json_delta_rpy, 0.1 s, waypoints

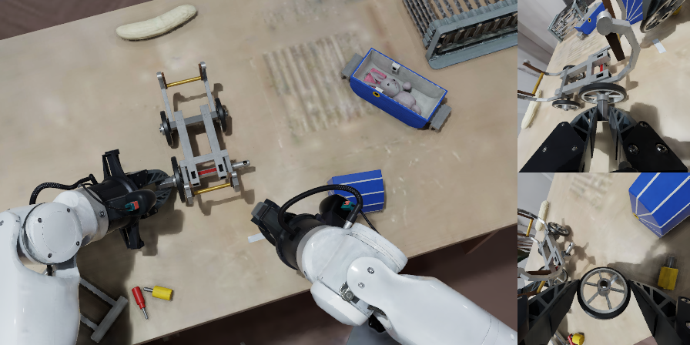R 431 -70 57, 55 22 -81, -58 -60 -55, 75. L 555 84 44, 35 -64 -68, -89 0 -46, 15. Camera 175 26 1003, 35 -9 -93, -26 -97 0

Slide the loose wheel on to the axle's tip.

{"right": {"position": {"x": 30.3, "y": -8.8, "z": 1.5}, "rotation": {"roll": 9.5, "pitch": 6.5, "yaw": -5.7}, "grip": 0.69}, "left": {"position": {"x": 0.0, "y": 0.2, "z": -0.1}, "rotation": {"roll": 0.0, "pitch": 0.6, "yaw": 0.0}, "grip": 0.00}}
